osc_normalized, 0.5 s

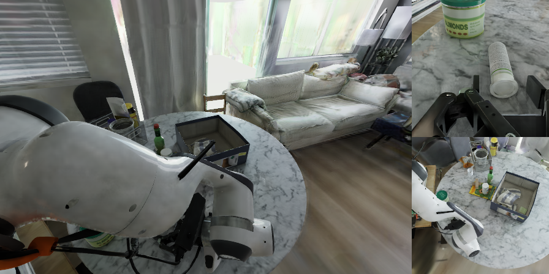R 368 -248 23, -32 87 -37, 94 34 0, 60. Camera 229 -515 583, 67 46 -59, 58 -82 2

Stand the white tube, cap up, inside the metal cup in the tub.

[-0.001, 0.002, 0.001, 0.003, 0.000, -0.004, 0.57]
